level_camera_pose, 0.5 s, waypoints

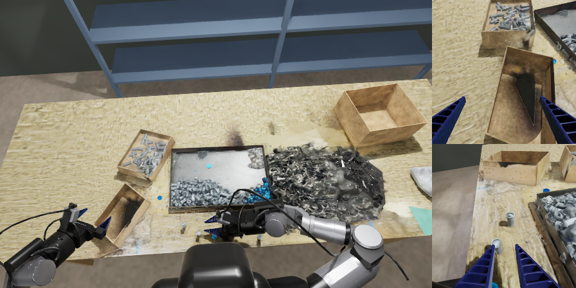R -63 1034 204, -92 40 0, 4 9 100, 29. L -470 972 239, 26 59 76, 95 -2 -31, 103. Camera 1105, -2 88 48, 100 2 0
R484758301408540500504509600029 L382743310526559576595498469103

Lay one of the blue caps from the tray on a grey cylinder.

R484753344425565508532526591030
